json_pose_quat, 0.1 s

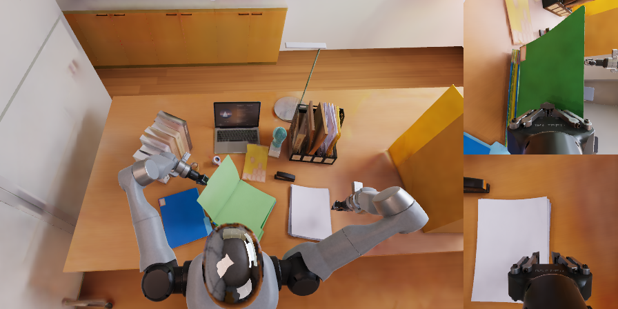R 327 -574 106, 19 6 -98, -19 -98 -9, 25. L 456 47 169, -30 -82 -50, -26 -43 86, 0. Camera -83 11 1361, 53 -4 -85, -6 -100 1
{"right": {"position": [0.327, -0.574, 0.106], "rotation": [0.037, -0.990, 0.100, -0.090], "gripper": 0.025}, "left": {"position": [0.456, 0.047, 0.169], "rotation": [0.498, 0.843, -0.192, -0.064], "gripper": 0.000}}

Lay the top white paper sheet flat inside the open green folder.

{"right": {"position": [0.327, -0.577, 0.107], "rotation": [0.035, -0.990, 0.101, -0.091], "gripper": 0.024}, "left": {"rotation": [0.499, 0.843, -0.192, -0.064]}}
